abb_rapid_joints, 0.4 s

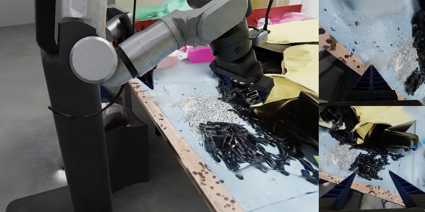R joints 3 -22 -16 -128 -37 87 -104, 349 -306 216, 56 17 -81, 28 -96 0, 103. L joints -7 42 -54 -113 0 61 -29, 256 146 45, 44 -8 -90, 70 -60 39, 3. Camera -117 -840 556, 33 80 -50, 93 -38 0
T_ROB_R: MoveAbsJ [2.9,-22.0,-16.2,-128.4,-36.9,86.6,-103.8], vmax, fine, tool0;
T_ROB_R: g_MoveTo 103.4;
T_ROB_L: MoveAbsJ [-7.1,41.6,-54.1,-113.1,0.1,60.7,-29.0], vmax, fine, tool0;
T_ROB_L: g_MoveTo 3.1;

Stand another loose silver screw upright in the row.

T_ROB_L: MoveAbsJ [-6.0,43.7,-58.6,-110.8,-15.4,56.2,-25.3], vmax, fine, tool0;
T_ROB_L: g_MoveTo 0.0;
